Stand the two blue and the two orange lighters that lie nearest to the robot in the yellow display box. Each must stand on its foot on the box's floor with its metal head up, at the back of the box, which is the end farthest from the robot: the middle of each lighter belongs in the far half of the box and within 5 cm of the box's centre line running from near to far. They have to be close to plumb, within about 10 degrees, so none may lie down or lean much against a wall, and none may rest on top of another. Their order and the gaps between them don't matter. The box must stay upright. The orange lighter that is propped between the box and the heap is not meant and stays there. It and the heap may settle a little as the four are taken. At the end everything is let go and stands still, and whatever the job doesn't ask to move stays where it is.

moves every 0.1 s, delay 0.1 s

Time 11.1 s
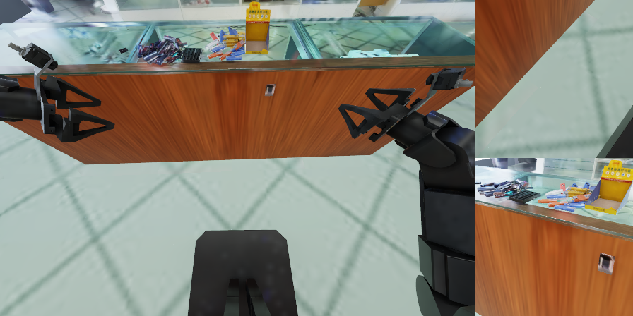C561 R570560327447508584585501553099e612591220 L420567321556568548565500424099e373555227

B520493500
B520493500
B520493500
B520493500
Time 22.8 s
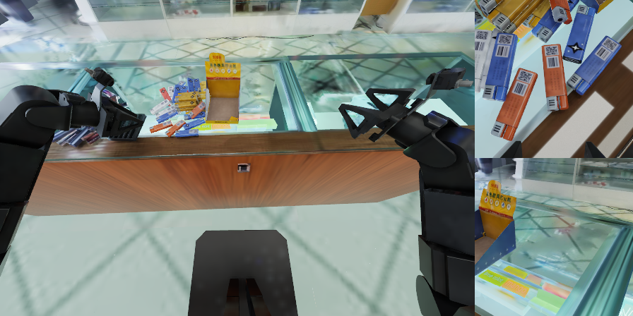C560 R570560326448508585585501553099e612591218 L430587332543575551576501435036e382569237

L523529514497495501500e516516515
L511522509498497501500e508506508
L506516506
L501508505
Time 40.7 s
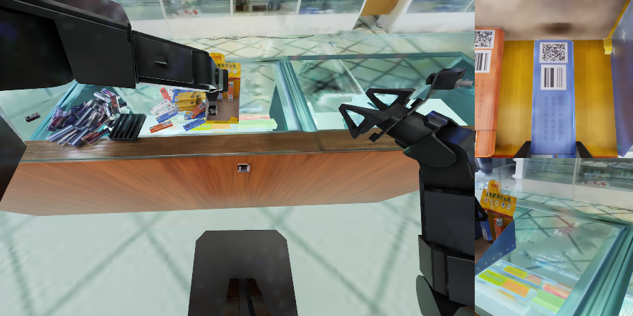C560 R570560326448508585585501553099e612591218 L481591383505564577400500506024e432513311

L498506503e498510500
L499503501500500500520e497508500
L500503498499498498520
L499500499500499499515
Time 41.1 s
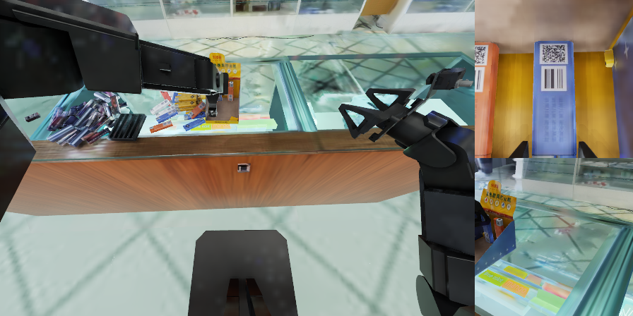C560 R570560326448508585585501553099e612591218 L481592384504564577400499507034e432516311

hold
hold
hold
hold
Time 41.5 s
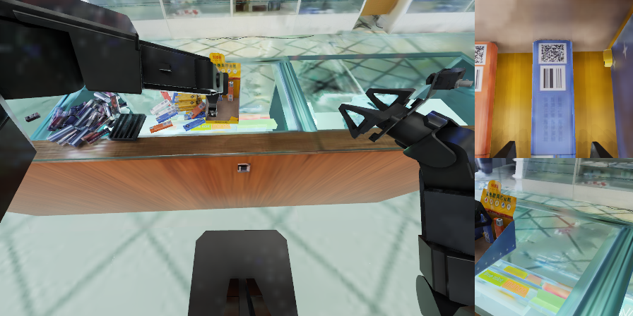C560 R570560326448508585585501553099e612591218 L481592384504564577400499506042e432516311

L500498496
L499495494
L499490489
L499486486
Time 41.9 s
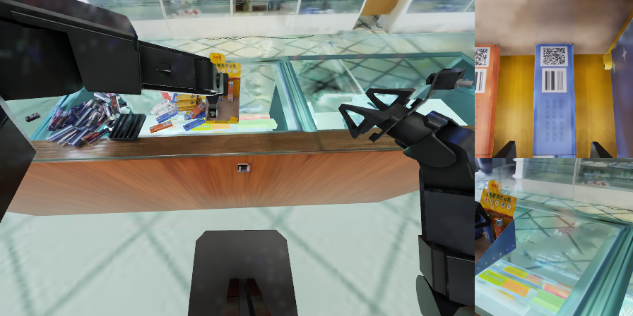C560 R570560326448508585585501553099e612591218 L481593382504564577400499506042e431516311

L501480480499499498500
L501474477499497497500
L501473468496487490500
L498475460493477484500
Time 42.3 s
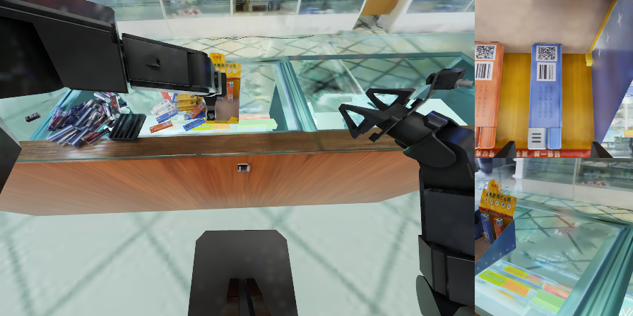C560 R570560326448508585585501553099e612591218 L479587374498567575400502496042e426516309

L500482463492474480500
L499492466489472478500
L495493475490469478500
L491492485491467478500
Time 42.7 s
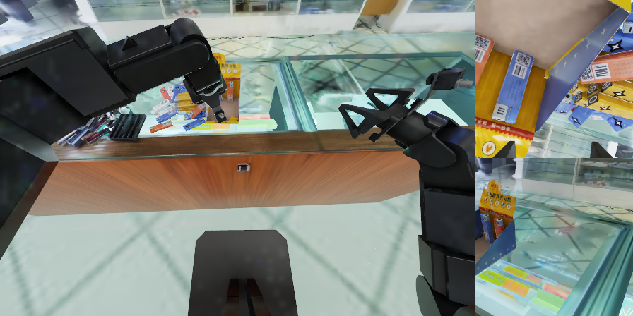C560 R570560326448508585585501553099e612591218 L477582357490578562412522457042e417533304

L479493492491462481500e479476494
L468496491489462484500e471467491
L462497492490466488500
L474500490491468485500
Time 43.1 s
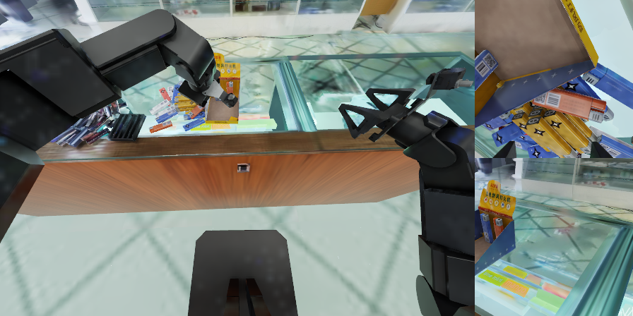C560 R570560326448508585585501553099e612591218 L470580351489591540461533414042e408533299

L478504488490469483500e474493483
L477506487489469482500e472492481
L471507490490470485500
L475507492490470484500
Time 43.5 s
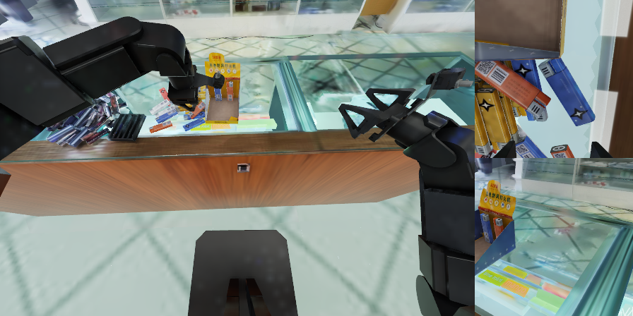C560 R570560326448508585585501553099e612591218 L463583347498597524508524403042e399532293

L477513492490471483500e477500478
L476517495491473485500e479496479
L478522496493482492500
L487527499496489495500
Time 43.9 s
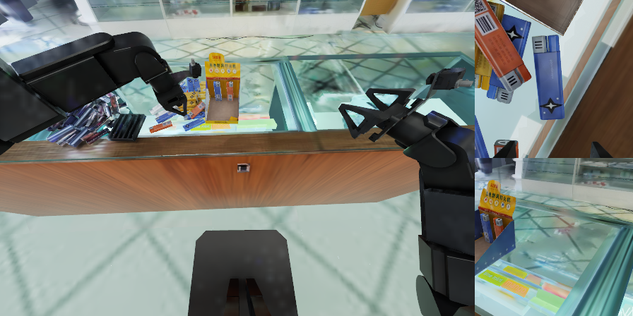C560 R570560326448508585585501553099e612591218 L454588345516598514551504414042e391533285

L494528499497495498500
L496520500
L497509502e502493504
L499505500e502492504
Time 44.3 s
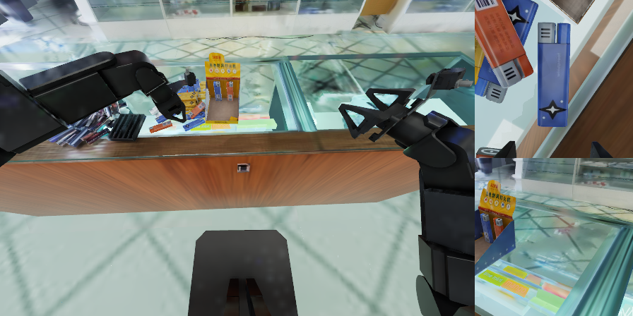C560 R570560326448508585585501553099e612591218 L453597344519598512555500416042e390536283

L498501501
L499494505
L499495504
L499496503
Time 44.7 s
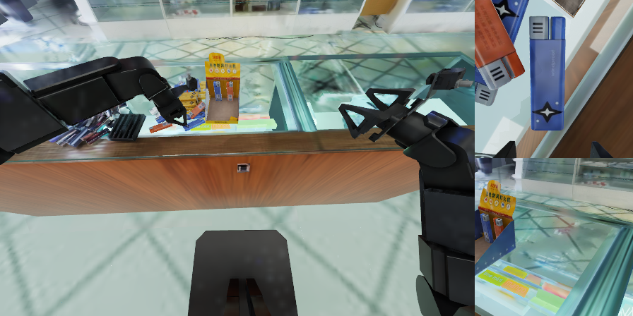C560 R570560326448508585585501553099e612591218 L453598344517598511554500416042e390535284

L499497502
hold
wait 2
L501508501
L502517502
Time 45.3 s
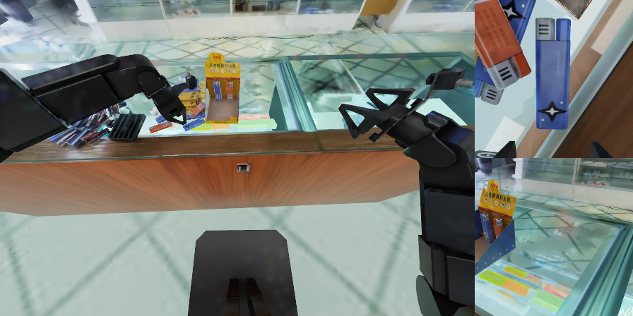C560 R570560326448508585585501553099e612591218 L453597345517598512555500416042e391535284

L502525501
L502530499
L501526497
L501518497
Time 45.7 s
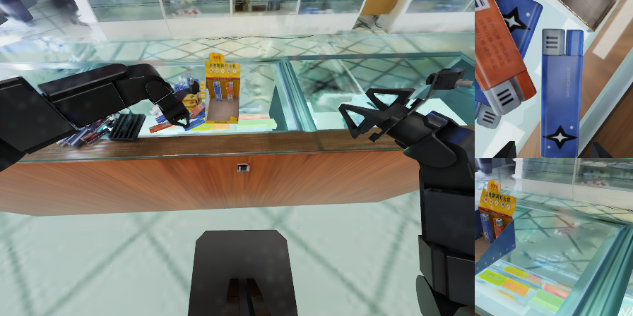C560 R570560326448508585585501553099e612591218 L454604346518598512556500417042e392537286

L501509498
L500506497
L500505497
L500505497
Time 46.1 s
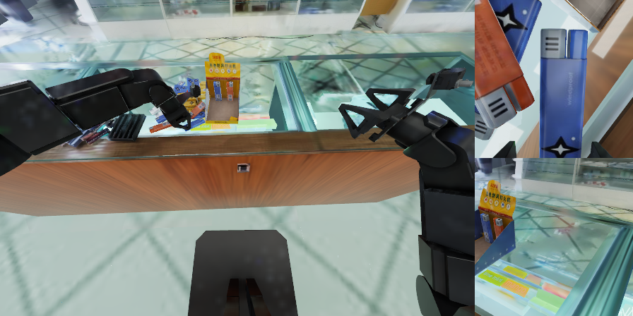C560 R570560326448508585585501553099e612591218 L454606347518598512556500417042e393538286

L500505497
L501505497
L501503497
L501501499
hold
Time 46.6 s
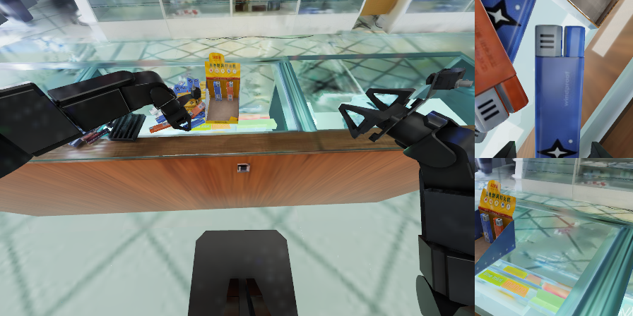C560 R570560326448508585585501553099e612591218 L454607346517598512555500417042e393539286

hold
L500500499499501500471
L500499500500501500471
L500499501500500500483
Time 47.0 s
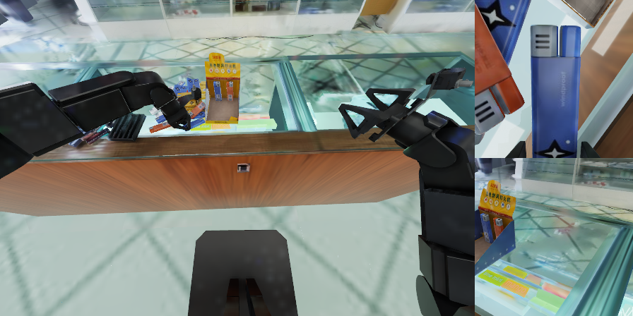C560 R570560326448508585585501553099e612591218 L454608346517598511554500416027e393539286

L500499500500500500491
L500499500500500500491
L500499500500500500491
L496498497
L491497494
L487496487500508500490
L484495480500515501490
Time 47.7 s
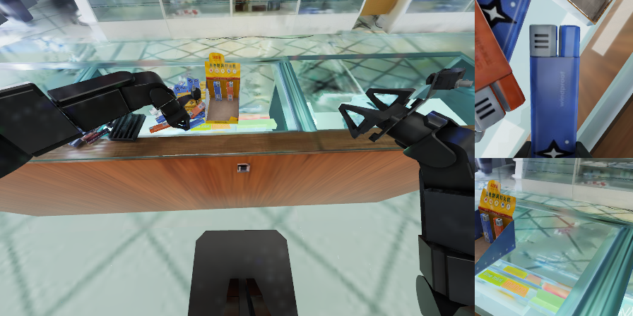C560 R570560326448508585585501553099e612591218 L453608344519598510550499413024e392538285

L487495485500520501490
L494495490500524501490
L494496499501516501490
L496496503501509500490
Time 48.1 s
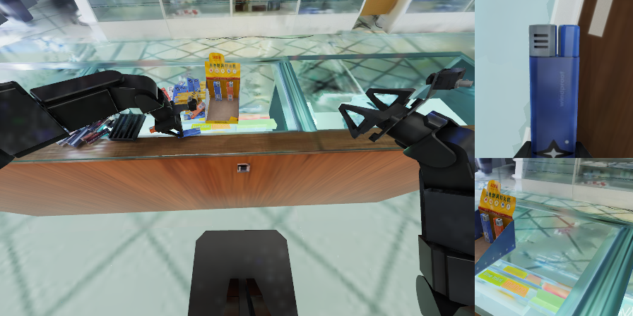C560 R570560326448508585585501553099e612591218 L449608338520598503522499403024e390536283

L498496503501505500520
L499496504501501501520
L499496503501500501515
L500495503
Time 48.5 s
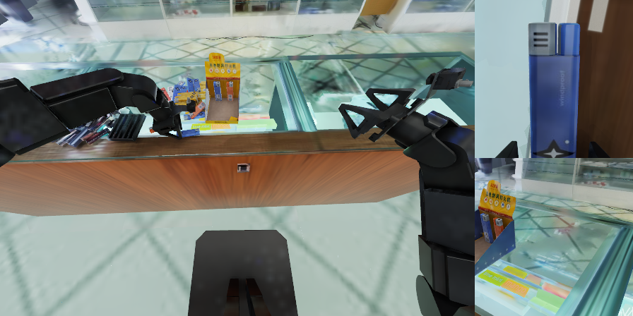C560 R570560326448508585585501553099e612591218 L449608337520598502518499402041e391535284

L500495503
L501495503
L500495503
L503486502
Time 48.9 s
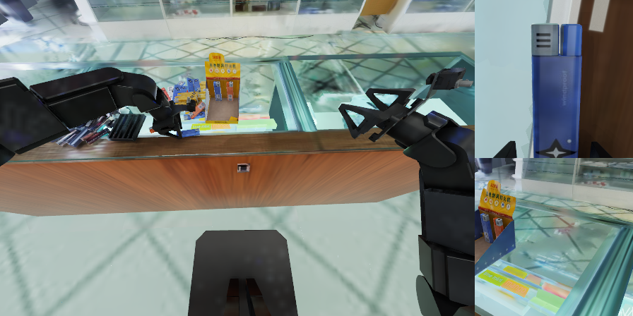C560 R570560326448508585585501553099e612591218 L449607338520598503518499402042e391534284

L504476502
L516466502498501509500
L524463503497501520500
L539470503496504524500
